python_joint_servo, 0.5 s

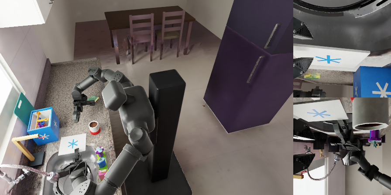R joints -63 -65 92 -62 75 -56 -80, 394 -270 130, 17 99 0, 0 0 100, 30. L joints 102 142 61 -95 150 13 -12, 402 -64 11, 14 -89 -42, 6 -42 91, 40. Camera 96 690 1164, -19 -70 -69, -96 26 0
right.servo_j([-1.093, -1.134, 1.601, -1.078, 1.303, -0.976, -1.395])
right.gripper.move(0.030)
left.servo_j([1.778, 2.479, 1.062, -1.652, 2.625, 0.227, -0.217])
left.gripper.move(0.040)

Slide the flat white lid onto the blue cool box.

left.servo_j([1.787, 2.507, 1.068, -1.636, 2.633, 0.214, -0.209])
left.gripper.move(0.039)
